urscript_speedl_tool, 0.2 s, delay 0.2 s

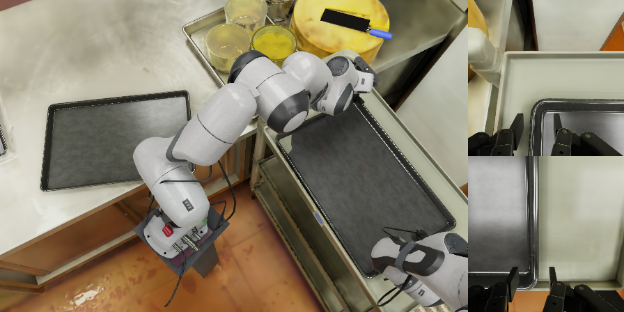R 475 1155 117, -11 99 -6, 48 0 -88, 40. L 472 1150 772, 45 86 25, 48 1 -88, 39. Camera 1284, 0 91 41, 100 0 0

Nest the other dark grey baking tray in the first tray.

speedl(in_tool([0.005, -0.004, -0.010, 0.01, 0.01, 0.00]), a=5) # right
rq_move(140) # right
speedl(in_tool([-0.002, 0.003, 0.003, 0.00, 0.00, 0.00]), a=5) # left
rq_move(140) # left
